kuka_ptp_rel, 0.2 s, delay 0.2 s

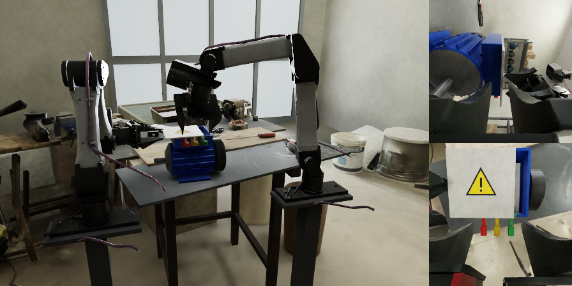R joints 70 98 88 -62 39 64, 200 2 192, 67 1 -74, -1 -100 -2, 86. L joints -5 105 28 74 69 -90, 286 112 157, 28 -96 -2, 4 0 100, 30. Camera -779 217 484, 91 -26 -32, -27 -96 0

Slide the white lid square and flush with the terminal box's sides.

R: PTP_REL {A1 0.06, A2 0.05, A3 -1.03, A4 1.09, A5 0.15, A6 0.26}
R: GRIP(87.0)
L: PTP_REL {A1 0.10, A2 -0.14, A3 -0.03, A4 -0.07, A5 0.21, A6 -0.01}
L: GRIP(30.1)
